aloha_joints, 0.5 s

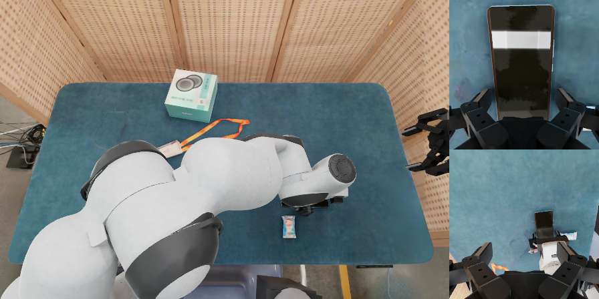R joints -8 -8 -23 -123 14 108 12, 435 -452 305, 2 30 -95, -100 6 -1, 85. L joints -33 39 -23 -108 25 142 -30, 358 -263 14, 0 2 -100, -100 -7 0, 85. Camera 166 -19 859, 37 3 -93, 10 -99 1
[-0.576, 0.688, -0.402, -1.884, 0.433, 2.476, -0.525, 1.00, -0.145, -0.131, -0.399, -2.151, 0.237, 1.882, 0.210, 1.00]

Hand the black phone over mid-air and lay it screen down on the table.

[-0.577, 0.705, -0.403, -1.870, 0.439, 2.485, -0.537, 1.00, -0.145, -0.131, -0.399, -2.151, 0.237, 1.882, 0.212, 1.00]
